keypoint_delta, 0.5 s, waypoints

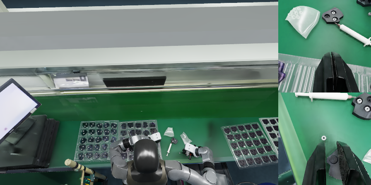R 304 1144 275, -61 76 22, 35 1 94, 14. L 145 1128 347, 76 63 16, 21 -1 -98, 0. Camera 1177, 0 83 56, 100 1 0

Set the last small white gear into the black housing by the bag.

R490509499500502489500502499 L500501499500498502499498502
